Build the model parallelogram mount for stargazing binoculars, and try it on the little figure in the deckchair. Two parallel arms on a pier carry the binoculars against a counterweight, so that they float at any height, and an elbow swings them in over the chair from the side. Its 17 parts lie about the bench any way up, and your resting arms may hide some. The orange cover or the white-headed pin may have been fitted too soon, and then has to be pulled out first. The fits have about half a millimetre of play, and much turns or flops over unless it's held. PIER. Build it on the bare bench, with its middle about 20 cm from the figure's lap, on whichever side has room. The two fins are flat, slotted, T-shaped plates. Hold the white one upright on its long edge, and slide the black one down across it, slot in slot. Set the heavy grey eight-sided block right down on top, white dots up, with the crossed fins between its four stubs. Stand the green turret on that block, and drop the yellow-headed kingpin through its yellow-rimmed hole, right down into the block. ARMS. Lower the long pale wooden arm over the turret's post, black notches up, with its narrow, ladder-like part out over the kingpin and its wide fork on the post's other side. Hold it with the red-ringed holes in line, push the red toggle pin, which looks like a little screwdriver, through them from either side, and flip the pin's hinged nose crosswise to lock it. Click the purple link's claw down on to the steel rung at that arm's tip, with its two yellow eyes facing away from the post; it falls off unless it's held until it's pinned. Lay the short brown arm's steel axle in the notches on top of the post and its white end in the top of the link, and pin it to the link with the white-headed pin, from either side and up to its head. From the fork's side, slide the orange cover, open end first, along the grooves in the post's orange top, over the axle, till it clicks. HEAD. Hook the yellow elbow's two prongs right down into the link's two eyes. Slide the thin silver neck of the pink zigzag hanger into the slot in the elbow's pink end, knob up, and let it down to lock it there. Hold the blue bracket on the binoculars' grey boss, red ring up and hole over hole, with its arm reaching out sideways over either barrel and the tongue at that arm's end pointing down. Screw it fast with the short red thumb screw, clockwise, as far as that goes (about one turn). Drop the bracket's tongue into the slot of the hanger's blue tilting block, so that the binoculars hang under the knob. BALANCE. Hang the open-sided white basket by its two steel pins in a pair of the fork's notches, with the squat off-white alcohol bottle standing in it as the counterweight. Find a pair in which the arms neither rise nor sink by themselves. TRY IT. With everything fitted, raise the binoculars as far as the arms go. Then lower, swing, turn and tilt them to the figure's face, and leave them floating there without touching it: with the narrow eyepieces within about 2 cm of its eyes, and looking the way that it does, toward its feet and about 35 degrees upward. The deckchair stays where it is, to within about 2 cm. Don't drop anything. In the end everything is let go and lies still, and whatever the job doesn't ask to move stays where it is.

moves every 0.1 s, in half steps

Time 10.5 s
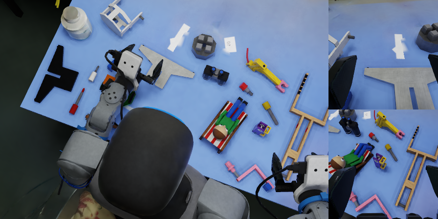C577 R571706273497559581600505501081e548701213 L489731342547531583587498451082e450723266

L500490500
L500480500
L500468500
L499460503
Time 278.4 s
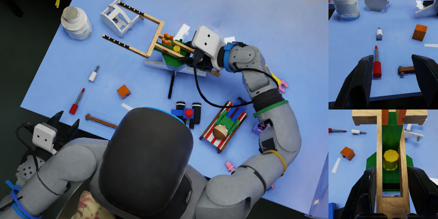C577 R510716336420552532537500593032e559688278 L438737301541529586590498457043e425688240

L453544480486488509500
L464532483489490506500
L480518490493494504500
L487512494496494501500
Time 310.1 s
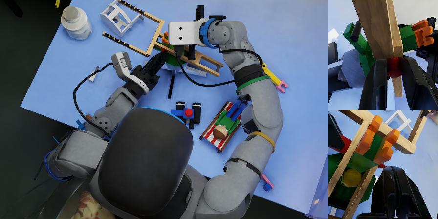C577 R505714349434567533500455590000e548681289 L500713336559511580537408486015e440720271

R496510499
R497510499
R495510498
R495510498
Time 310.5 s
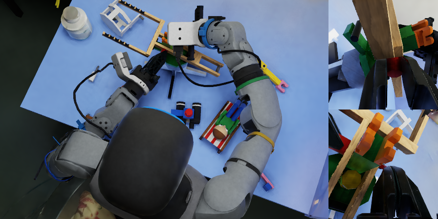C577 R504715349434567534500455589000e548682289 L500713336559511580537408486015e440720271

R494512496
R492512494
R491512492
R491512492
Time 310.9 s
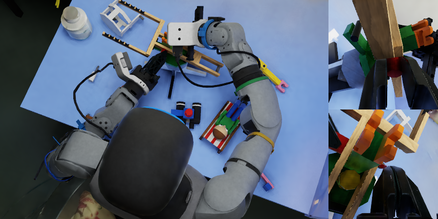C577 R504716349435567536501454589000e548682289 L500713336558511580537408486015e440720271

R490510491
R493510492
R493508492
R493508492
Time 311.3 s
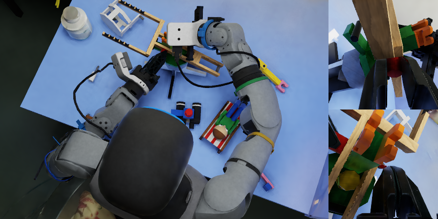C577 R504716350435567536502454589000e547682289 L500713336558511580537408486015e440720271

R493508492
R493508492
R495508491
R500500500500500500500
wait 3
R503502508
R505502515
R512500521
R512496521
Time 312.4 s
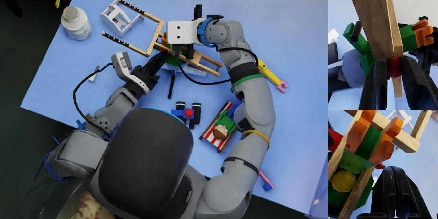C577 R504717351434568533500456590000e545683290 L500713336558511580537408486015e440720271

R513492519
R512490515
R511488513504504501500
R508488510
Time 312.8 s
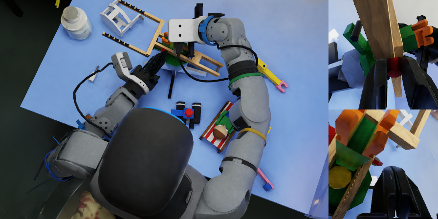C577 R505718351434568532499456590000e542682291 L500713336559511580537408486015e440720271

R508488510
R508488510504504499500
R505490509
R504494505
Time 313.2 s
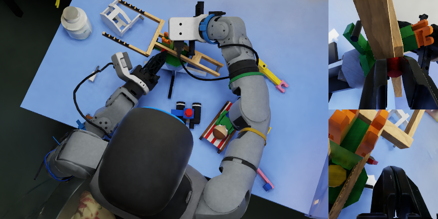C577 R505716352435568534500455589000e542682291 L500713336559511580537408486015e440720271

R503498503
hold
hold
hold
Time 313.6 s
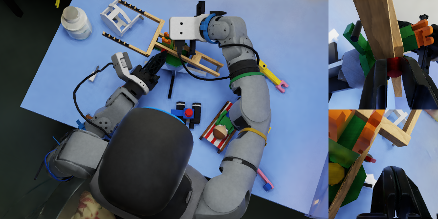C577 R506716353435568535501455589000e543682291 L500713336559511580537408486015e440720271

hold
R505492496
R514486491
R519478487
R518476483
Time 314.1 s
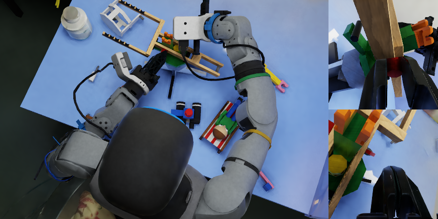C577 R508713352436568536500454589000e546680290 L500713336559511580537408486015e440720271

R512470473
R507466464495500504500
R498468465495498504500
R492474471495498504500
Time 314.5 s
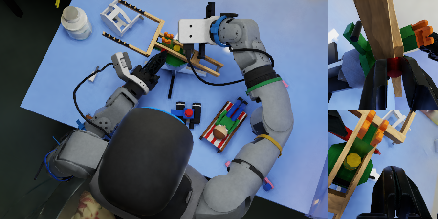C577 R510708347436568535500455589000e552678287 L500713336559511580537408486015e440720271

R494486483
R499492492
hold
hold
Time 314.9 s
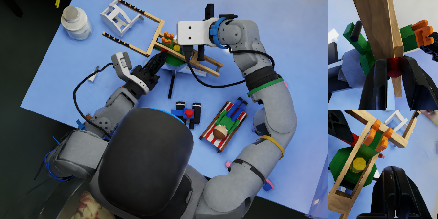C577 R510707346435568534500456590000e554678286 L500713336559511580537408486015e440720271

hold
hold
hold
hold
hold
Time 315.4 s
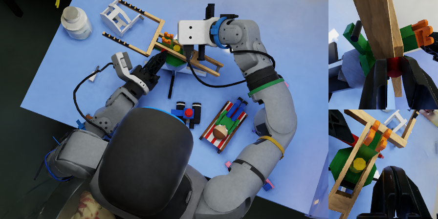C577 R510707346435568534501456590000e554678286 L500713336559511580537408486015e440720271

hold
R495508504
R487514506
R484518510
R484520510
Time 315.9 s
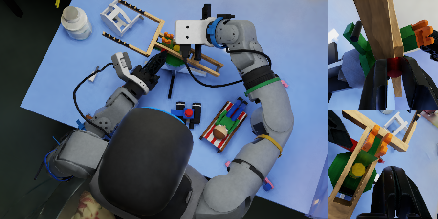C577 R507708346434567533501457590000e552679287 L500713336559511580537408486015e440720271

R489518510
R492516507
R498512505
R499506503
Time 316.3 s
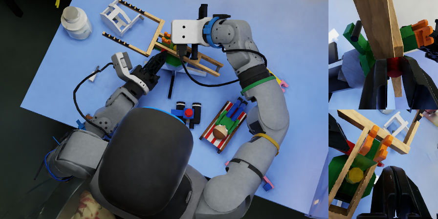C577 R506710347434567533501457590000e551680288 L500713336559511580537408486015e440720271

R501506502
R498504501
R498504501
R498504501
hold
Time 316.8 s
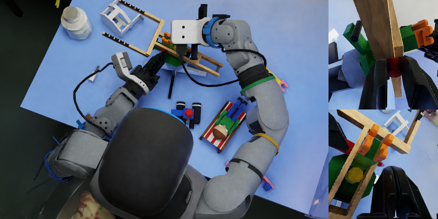C577 R506710347434567533501457590000e550680288 L500713336559511580537408486015e440720271

hold
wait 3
R498502501
R498506501
R499508503
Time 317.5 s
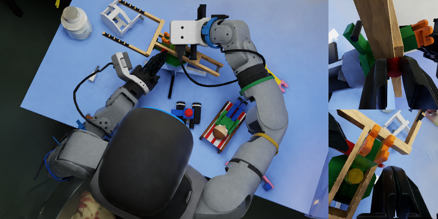C577 R505711347434568533501456590000e550680288 L500713336559511580537408486015e440720271

R499506503
R499508503
R501508502
R499510503
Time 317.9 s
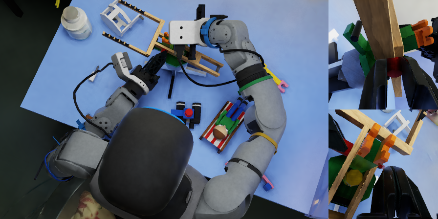C577 R505712348434568533501456590000e549680288 L500713336559511580537408486015e440720271

R501510502
R499510503
R501508502
R499510503
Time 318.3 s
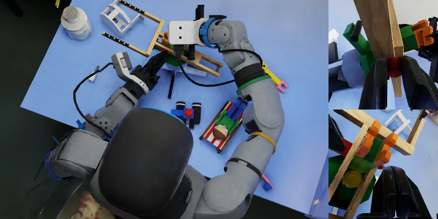C577 R505713348434568533501456590000e549681289 L500713336559511580537408486015e440720271

R501508502
R499510503
R500510500
R497510499
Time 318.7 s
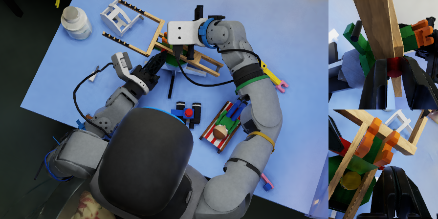C577 R504714349434567534501456590000e548681289 L500713336559511580537408486015e440720271

R497508499
R497508499
R495510498
R494512496
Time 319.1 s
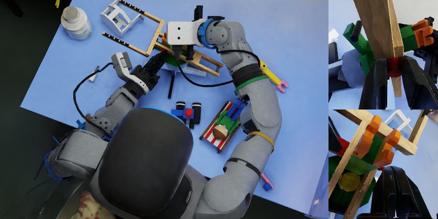C577 R504715349434567535501455589000e548682289 L500713336559511580537408486015e440720271

R494512494
R495514491
R495512491
R495512491
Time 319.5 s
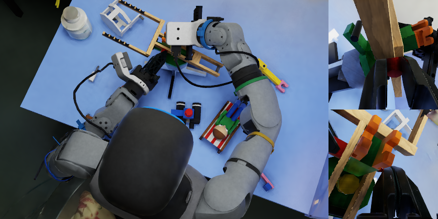C577 R504715349435566536502454589000e548682289 L500713336559511580537408486015e440720271

R497510491
R497510491
R497510491
R497510491
R497510491
R500500500500500500500
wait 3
R503500508
R506500517
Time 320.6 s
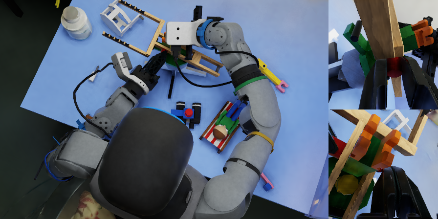C577 R503716350434567536502455589000e547682289 L500713336559511580537408486015e440720271

R509500520
R512498523
R513494519
R509490514
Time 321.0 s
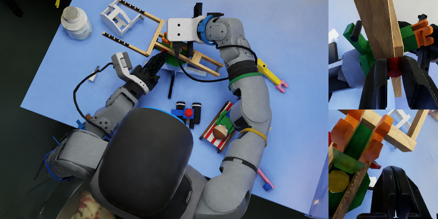C577 R504717352434568534501456590000e543682291 L500713336559511580537408486015e440720271

R509490508
R504488507
R504490507
R504490507
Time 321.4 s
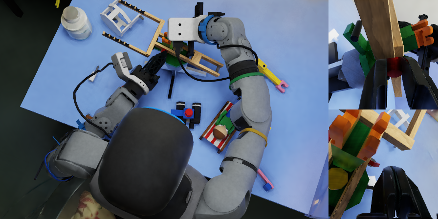C577 R505717352435568534501456590000e543682291 L500713336559511580537408486015e440720271

R504492505
R502494506
R501496504
hold
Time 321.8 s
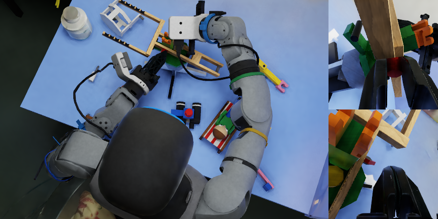C577 R505716353435567536502455589000e543681291 L500713336559511580537408486015e440720271

hold
hold
R505492496
R512486492
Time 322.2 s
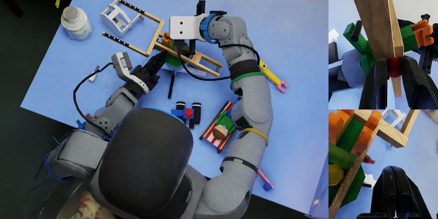C577 R506715353435567536502454589000e544681291 L500713336559511580537408486015e440720271

R518478485
R517478482
R514474472
R507468464494498502500
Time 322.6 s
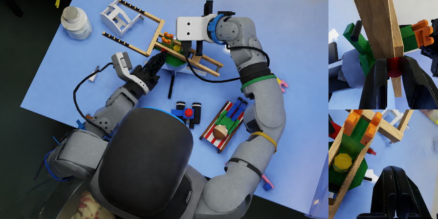C577 R510710350436567536502454589000e550679288 L500713336559511580537408486015e440720271

R503470465494496502500
R497478472494496502500
R497488484
R497492492
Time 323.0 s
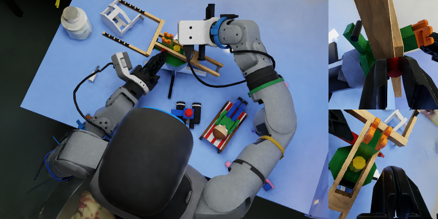C577 R510707346435568534500456590000e554678286 L500713336559511580537408486015e440720271

R497496499
hold
hold
hold
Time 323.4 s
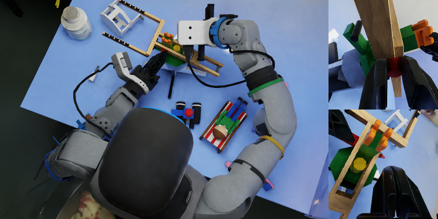C577 R510707346435568533500456590000e554678286 L500713336559511580537408486015e440720271

hold
hold
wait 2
L501500502501500497490
L501500502501500496490
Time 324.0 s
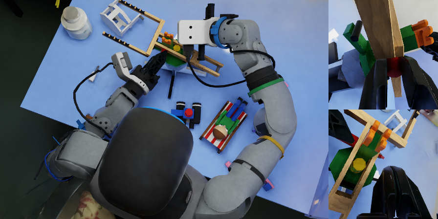C577 R510707346435568533501456590000e554678286 L500713336559511580537408485015e440720270

hold
hold
hold
hold
R494506502
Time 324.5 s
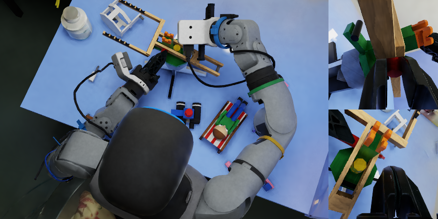C577 R510707346435568533501456590000e553678286 L500713336559510580536408485015e440720270

R489510506
R486516509
R487518511
R489516510
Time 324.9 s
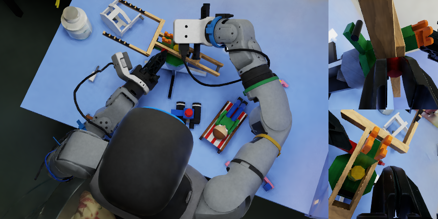C577 R507709347433567533501457590000e551679287 L500713336559510580535408485015e440720270

R492512509503502497500
R498508505
R499506503
R500506500
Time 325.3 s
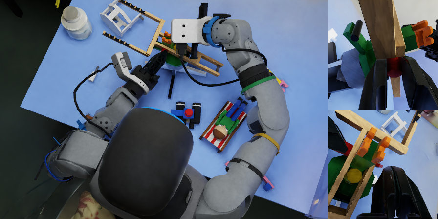C577 R506709348434567534502456590000e551679288 L500713336559510580535408485015e440720270

R500506500
R500504500
R500504500
hold
hold
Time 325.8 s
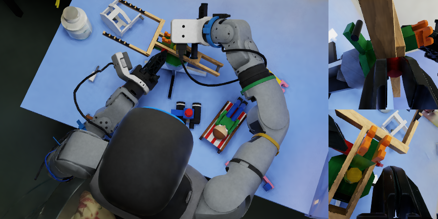C577 R506710348435567534502456590000e551679288 L500713336559510580535408485015e440720270

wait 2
R500504500
R498506501
R498508501
R498508501
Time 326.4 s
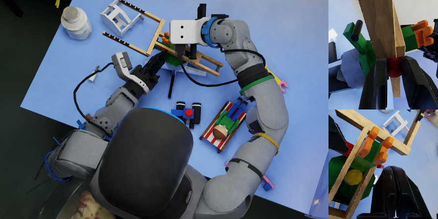C577 R505710348435567534501456590000e550679288 L500713336559510580535408485015e440720270

R501508502
R499508503
R499510503
R501510502
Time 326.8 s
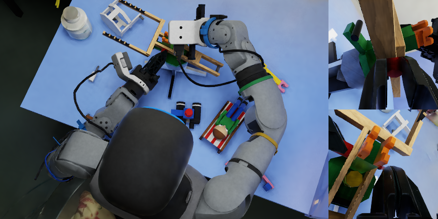C577 R505712348435567534501456590000e550680288 L500713336559510580535408485015e440720270

R501508504
R501508504
R501508504
R501508504
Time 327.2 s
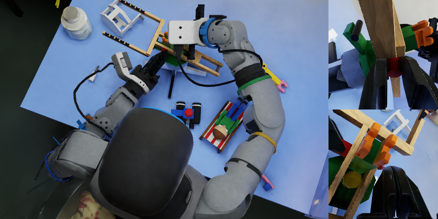C577 R505713349435567534501456590000e549681289 L500713336559510580535408485015e440720270

R501508502
R499510503
R498510501
R498510501
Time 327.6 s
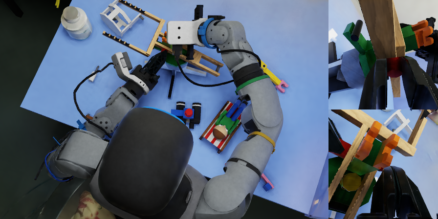C577 R504714349435567534501455590000e548681289 L500713336559510580535408485015e440720270

R500508500
R499508498
R499510498
R499510496
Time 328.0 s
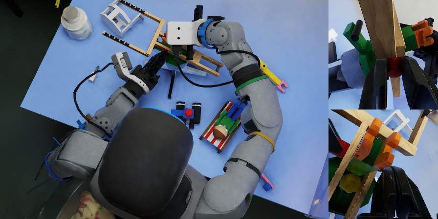C577 R504715349435567535502455589000e548682289 L500713336559510580535408485015e440720270

R496510495
R496512493
R497510492
R497510492
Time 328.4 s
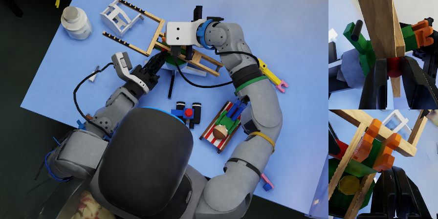C577 R504715349435566537503454589000e548682289 L500713336559510580535408485015e440720270

R497510492
R500510494
R500508494
R500508494
R498508494
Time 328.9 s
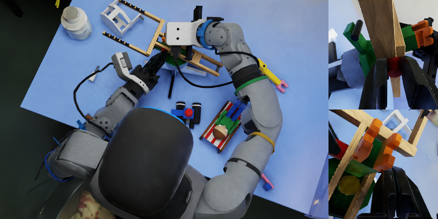C577 R504715349435566537503454589000e548682289 L500713336559510580535408485015e440720270

R498508494
R500500500500500500500
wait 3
R503500508
R508500516
R510500522
R512496523
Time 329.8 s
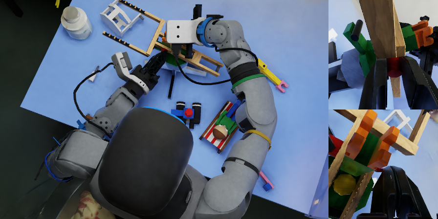C577 R504716351434567534501456590000e545682290 L500713336559510580535408485015e440720270

R511492520
R510488516
R506486511506502500500
R503484509506502500500
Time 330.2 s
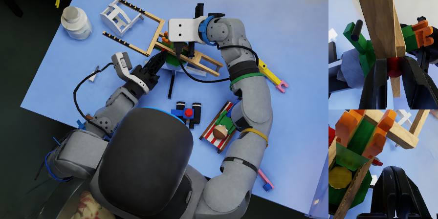C577 R505717351435568533501456590000e543682291 L500713336559510580535408485015e440720270

R501484510504502501500
R503486509504504501500
R503488509
R502492506
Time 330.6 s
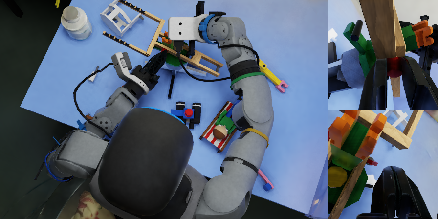C577 R505716352435568535502455589000e544681291 L500713336559510580535408485015e440720270

R499496503
hold
R496498501
hold
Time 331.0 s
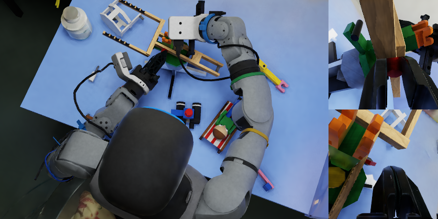C577 R505715353435567536502455589000e544681291 L500713336559510580535408485015e440720270

hold
hold
hold
R507492496
R514486491
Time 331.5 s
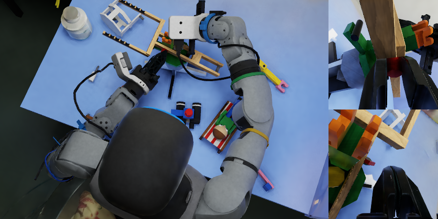C577 R506714353435567536502454589000e544681291 L500713336559510580535408485015e440720270

R519480487
R519480483
R516476473
R514472466496498501500
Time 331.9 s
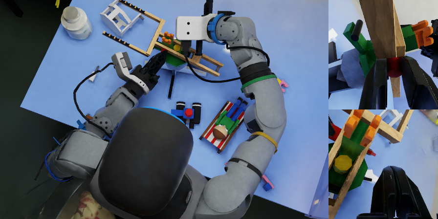C577 R510710350436567537502454589000e550679288 L500713336559510580535408485015e440720270

R505474466496496501500
R500480470494496502500
R499490484
R501496491
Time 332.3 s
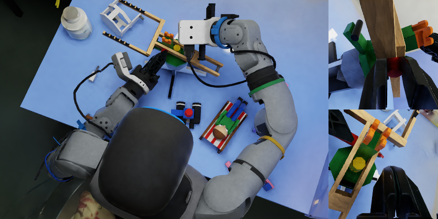C577 R510707346435568534501456590000e554677286 L500713336559510580535408485015e440720270

hold
hold
hold
hold
